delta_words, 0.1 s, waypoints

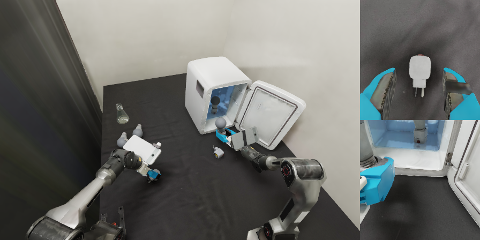R 261 784 650, -36 29 89, 93 0 37, 35. L -111 786 391, 26 90 36, 81 0 -59, 62. Camera 869, 2 73 68, 100 -3 0

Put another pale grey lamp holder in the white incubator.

R left 1 tipleft 1 close 35 L right 0 tipaway 0
